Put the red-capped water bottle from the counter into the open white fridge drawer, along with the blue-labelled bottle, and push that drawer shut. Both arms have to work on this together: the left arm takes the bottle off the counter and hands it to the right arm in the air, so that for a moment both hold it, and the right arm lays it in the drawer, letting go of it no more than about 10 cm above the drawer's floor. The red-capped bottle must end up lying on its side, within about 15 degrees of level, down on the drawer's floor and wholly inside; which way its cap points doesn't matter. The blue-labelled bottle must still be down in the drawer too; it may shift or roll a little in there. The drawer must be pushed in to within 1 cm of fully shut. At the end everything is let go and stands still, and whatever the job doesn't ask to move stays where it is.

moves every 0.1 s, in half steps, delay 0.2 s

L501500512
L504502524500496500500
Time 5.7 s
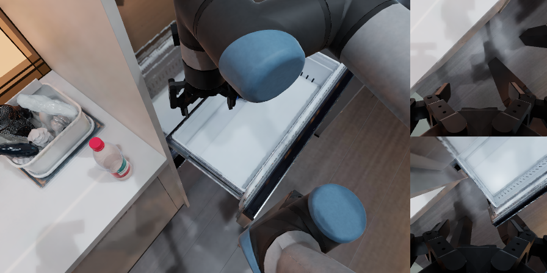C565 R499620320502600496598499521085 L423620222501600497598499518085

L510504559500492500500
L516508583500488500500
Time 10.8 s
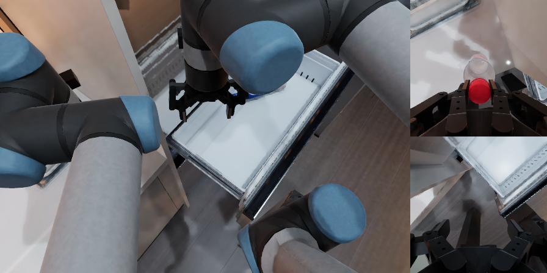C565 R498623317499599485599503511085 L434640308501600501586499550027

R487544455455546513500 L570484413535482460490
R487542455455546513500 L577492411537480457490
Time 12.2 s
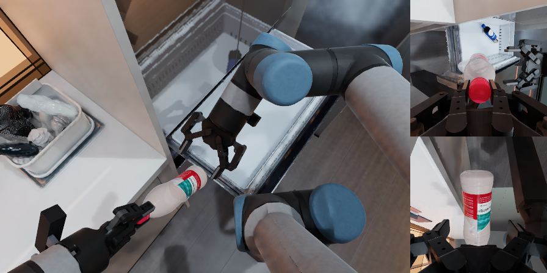C565 R491642297448562441576500435085 L468634270550565557543424549027

hold
hold
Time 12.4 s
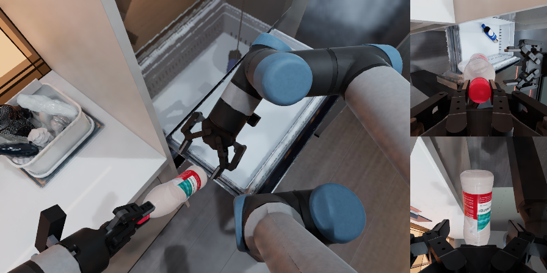C565 R491642297448562441576501435085 L468634270550565557543424549027

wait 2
R496506496
R491510491
R477524478
R468534470
R463544461
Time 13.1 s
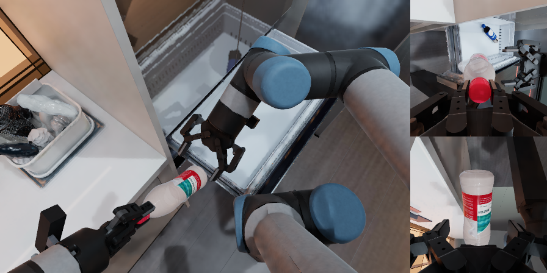C565 R490644296448561441576500434085 L469634270550565557543424549027

R461544459
R467540462
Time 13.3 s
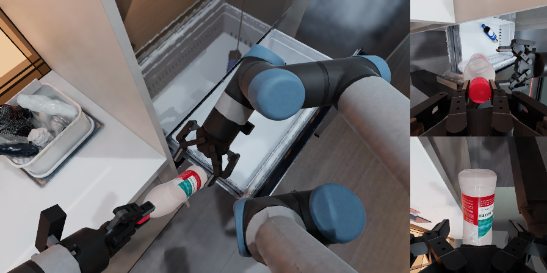C565 R487647293448561441575501434085 L469634270550565557543424549027

R472532468
R483522479500500500460
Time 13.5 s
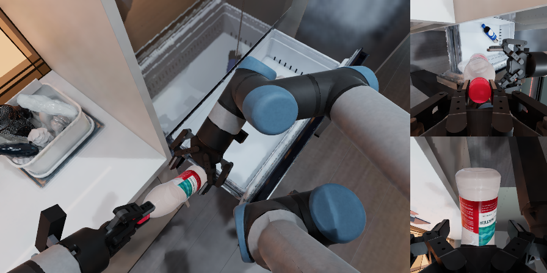C565 R484651289448561441575501434085 L469634270550565557543424549027

R487514485500500500460
R494506494500500500460
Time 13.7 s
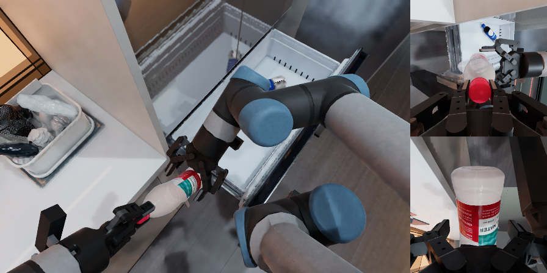C565 R482653287448561441575501434085 L469634270550565557543424549027

R496502496500500498460
R500500498500500498460
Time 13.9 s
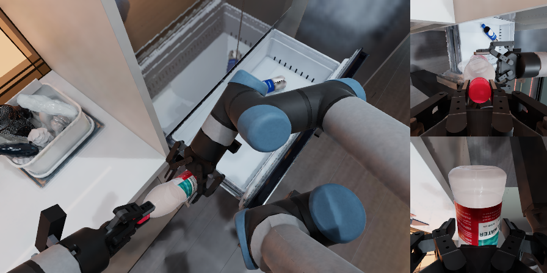C565 R481655286448561441575501434061 L469634270550565557543424549027

R500500498500498500460
R500500498500498500460
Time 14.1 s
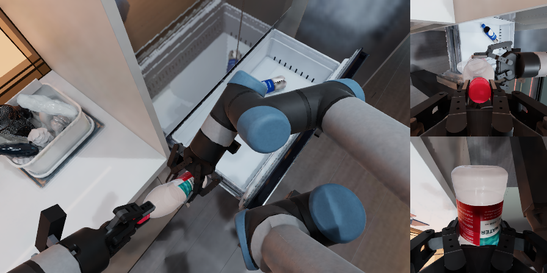C565 R481655286448562441575500434050 L469634270550565557543424549027

R500500498500498500460
hold
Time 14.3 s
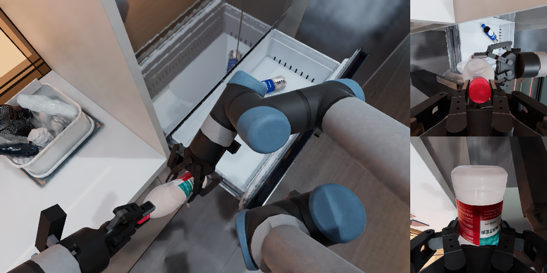C565 R481655285448562441575500434050 L469634270550565557543424549027

hold
hold
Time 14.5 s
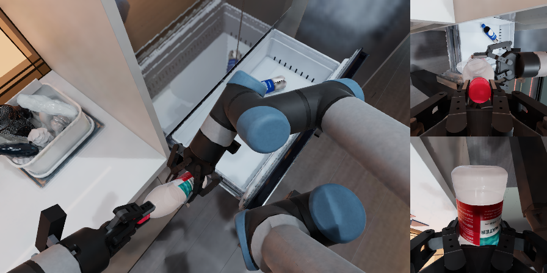C565 R481655285448562441575500434050 L469634270550565557543424549027

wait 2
L498500500500500500540
L500500500500500500540
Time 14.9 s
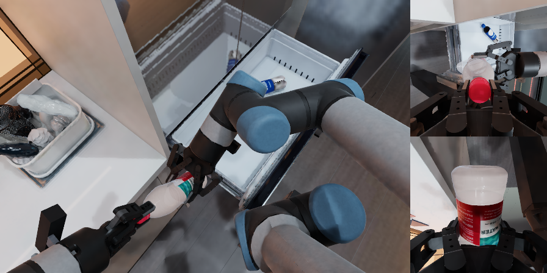C565 R481655285448562441575500434050 L469634270550565557543424549027

L500500500500500500540
L500500498500498500540
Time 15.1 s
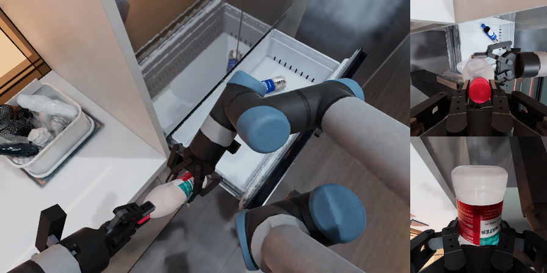C565 R481655285448562441575500434050 L469634270551565557543424549032

R505508508 L494496494500498500537
R511516515 L491492487500500500525
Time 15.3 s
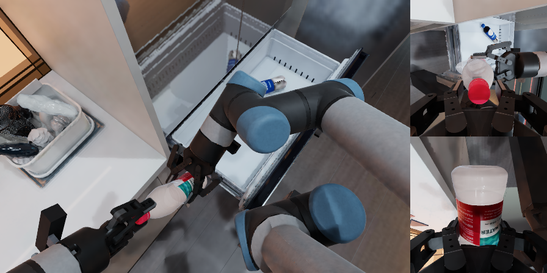C565 R481655285448562441576500434050 L469634270551565557543424549054

R528534534502500498490 L480480474500500500514
R541550549504500496490 L472472466
